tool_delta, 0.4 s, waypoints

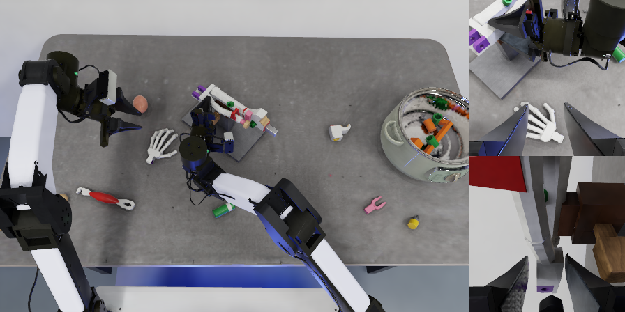R -54 783 526, 17 -1 99, 1 100 0, 31. L -213 710 427, 70 71 12, 7 10 -99, 31. Camera 928, 2 90 43, 100 -2 0

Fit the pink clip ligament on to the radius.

R500489471497496492501 L500500500500500500501
